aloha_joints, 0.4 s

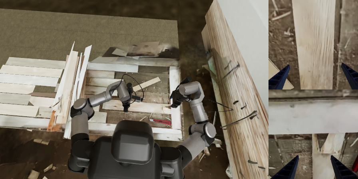R joints -53 -59 25 -79 -77 98 22, 425 -299 72, 0 12 -99, -100 -1 -1, 64. L joints -71 36 -52 -90 71 92 114, 389 37 41, 1 -16 -99, -100 -1 -1, 103. Camera 23 -27 1141, 42 2 -91, 9 -100 1
[-1.237, 0.621, -0.912, -1.575, 1.239, 1.597, 1.995, 0.99, -0.931, -1.023, 0.431, -1.382, -1.339, 1.717, 0.381, 0.62]

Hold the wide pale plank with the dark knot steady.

[-1.260, 0.640, -0.948, -1.576, 1.275, 1.574, 1.995, 1.00, -0.931, -1.023, 0.431, -1.382, -1.339, 1.717, 0.381, 0.61]
